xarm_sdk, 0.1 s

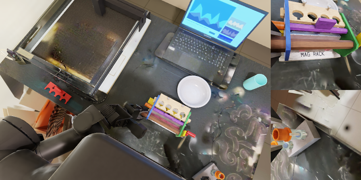R 142 -342 125, 26 -43 -86, 85 52 0, 41. L 284 40 93, 45 -47 -76, -86 0 -51, 31. Camera 166 16 899, 24 13 -96, 49 -87 0
right.set_servo_cartesian([141.6, -341.6, 124.6, -179.7, 30.2, 121.6])
right.set_gripper_position(330)
left.set_servo_cartesian([283.7, 40.1, 93.0, -146.3, -24.1, -105.2])
left.set_gripper_position(245)

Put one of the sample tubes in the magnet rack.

right.set_servo_cartesian([144.8, -345.4, 116.6, -179.8, 30.3, 121.6])
right.set_gripper_position(338)
left.set_servo_cartesian([283.8, 40.2, 93.0, -146.3, -24.1, -105.1])
left.set_gripper_position(0)
